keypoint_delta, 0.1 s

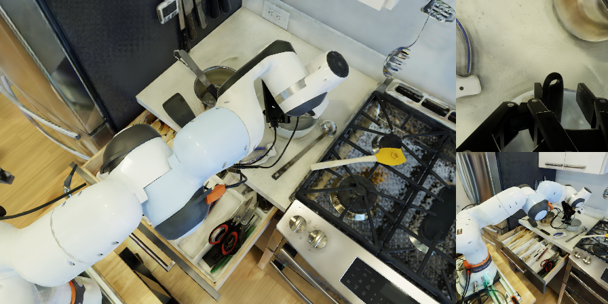R 137 882 609, -32 91 26, -10 -31 95, 40. Camera 979, 0 89 46, 100 0 0

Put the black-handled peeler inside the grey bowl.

R494446491498498502499501493
